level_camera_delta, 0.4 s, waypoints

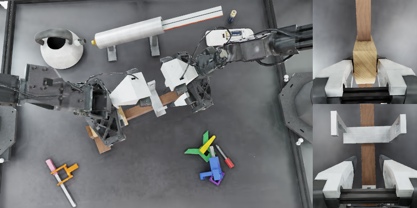R 36 714 213, -54 81 -22, -40 -1 92, 39. L -109 693 150, 11 99 5, 40 0 -92, 30. Camera 782, 0 97 26, 100 0 0

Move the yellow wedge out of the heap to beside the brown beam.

R521450497491507492501 L500500500500500500490
